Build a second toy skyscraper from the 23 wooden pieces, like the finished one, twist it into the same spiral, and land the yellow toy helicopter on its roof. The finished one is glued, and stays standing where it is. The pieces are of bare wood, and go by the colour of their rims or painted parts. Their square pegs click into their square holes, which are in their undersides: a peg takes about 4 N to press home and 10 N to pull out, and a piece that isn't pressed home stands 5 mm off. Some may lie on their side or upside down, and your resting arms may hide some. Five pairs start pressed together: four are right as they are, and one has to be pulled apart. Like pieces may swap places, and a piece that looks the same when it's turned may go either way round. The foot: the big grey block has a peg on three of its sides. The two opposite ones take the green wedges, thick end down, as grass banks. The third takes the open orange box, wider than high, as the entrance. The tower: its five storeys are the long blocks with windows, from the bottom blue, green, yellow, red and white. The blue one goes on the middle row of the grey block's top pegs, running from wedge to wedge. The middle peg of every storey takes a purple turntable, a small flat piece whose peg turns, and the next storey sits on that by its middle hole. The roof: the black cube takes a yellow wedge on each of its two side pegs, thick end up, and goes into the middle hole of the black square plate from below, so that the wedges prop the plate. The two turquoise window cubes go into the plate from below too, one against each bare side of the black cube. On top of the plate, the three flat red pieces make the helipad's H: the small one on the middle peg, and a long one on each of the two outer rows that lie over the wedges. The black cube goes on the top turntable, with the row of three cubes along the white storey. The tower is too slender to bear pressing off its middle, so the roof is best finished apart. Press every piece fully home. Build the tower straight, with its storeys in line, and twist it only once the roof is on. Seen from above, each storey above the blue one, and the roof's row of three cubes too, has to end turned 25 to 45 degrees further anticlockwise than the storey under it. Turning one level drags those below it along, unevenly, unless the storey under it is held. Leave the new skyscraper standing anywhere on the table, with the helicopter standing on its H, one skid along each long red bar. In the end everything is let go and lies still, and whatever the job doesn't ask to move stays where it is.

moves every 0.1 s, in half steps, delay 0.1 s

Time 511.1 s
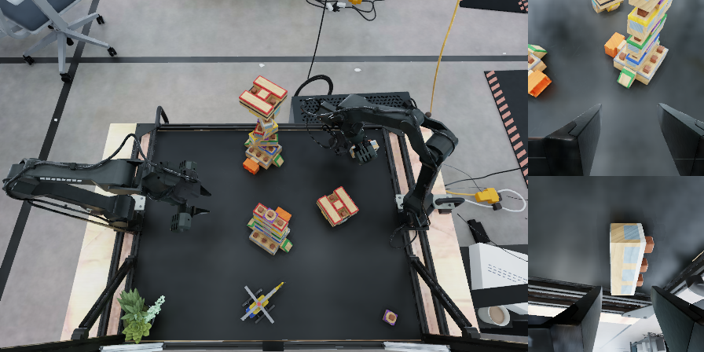C566 R585739386547587515470500595045 L461707322570572499499499400046

R512550507
R508536502
R505522503
R504510500
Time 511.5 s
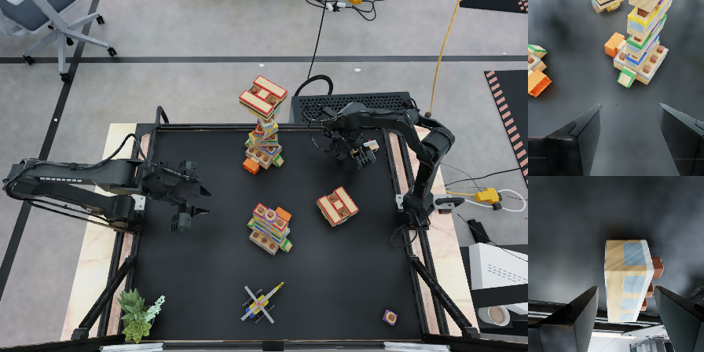C566 R587747387547587515470499595046 L461707322570572499499499400046

R502508501
R501502503500500500460
R499500502500500500460
R499500502500500500468
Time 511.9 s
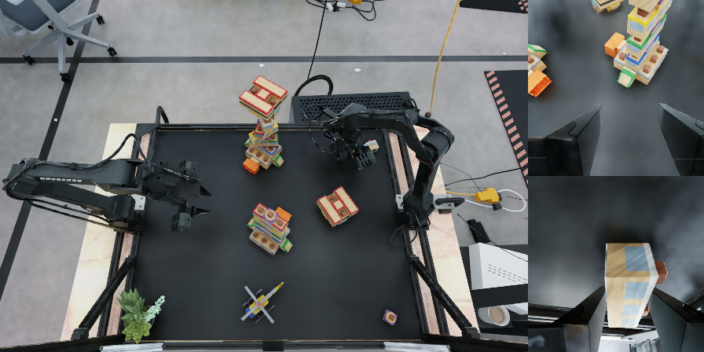C566 R587747387547587515469500595031 L461707322570572499499499400046

R500500500500502500470
R500500500500500500470
R500500500500500500470
R499488502
R499474502
R499450502
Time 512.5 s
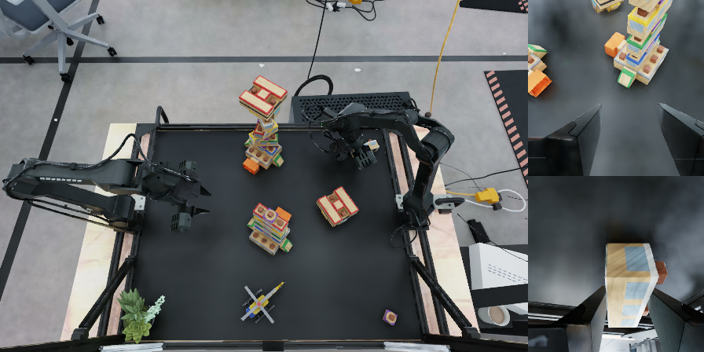C566 R587745387547587515470500595031 L461707322570572499499499400046

R499434502
R499454502
R500484500
hold
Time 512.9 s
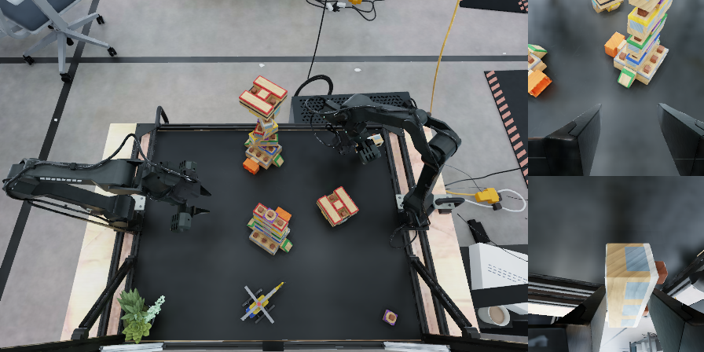C566 R587737387547587515470500595031 L461707322570572499499499400046

hold
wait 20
R492500498501500503490
R471502486501498514490
R445506472503496531490
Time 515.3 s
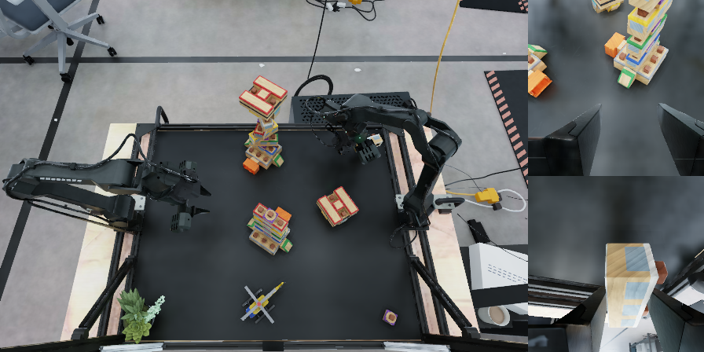C566 R586737386544588516469499595031 L461707322570572499499499400046

R419504456504492548490
R399500438500488559490
R383492422497480569490
R378480406492474573490
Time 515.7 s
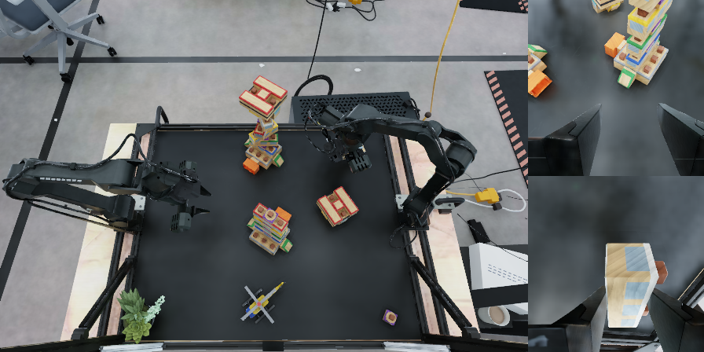C566 R566737375506598518465485592031 L461707322570572499499499400046

R379466391488470576490
R389454378484464575490
R407444370481460572490
R429438370481458565490
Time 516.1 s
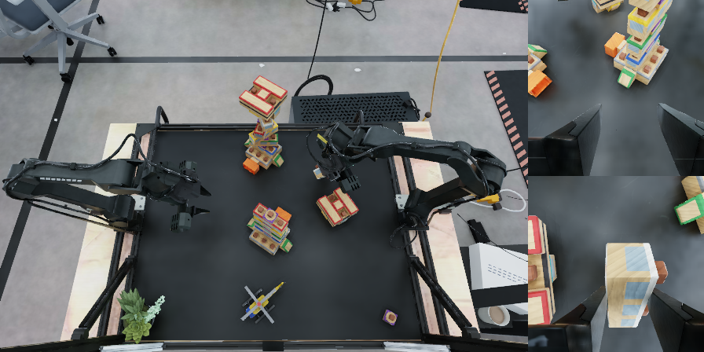C566 R544728351453588503455473585031 L461707322570572499499499400046

R452438378481460556490
R473444394482464545490
R488456418486470534490
R495476451492482519490
